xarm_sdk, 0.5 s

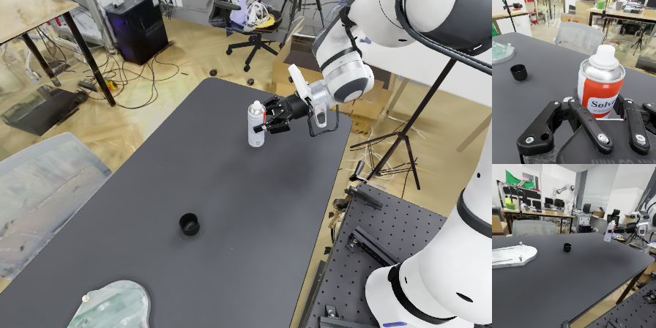R 518 -246 163, 72 59 -36, 64 -77 -1, 53. Camera 247 281 722, 30 -53 -79, -87 -50 0
arm.set_servo_cartesian([518.4, -245.6, 163.0, -179.0, -68.9, 38.5])
arm.set_gripper_position(519)

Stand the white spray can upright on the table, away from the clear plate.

arm.set_servo_cartesian([524.0, -411.5, 133.0, -179.5, -70.2, 25.7])
arm.set_gripper_position(128)
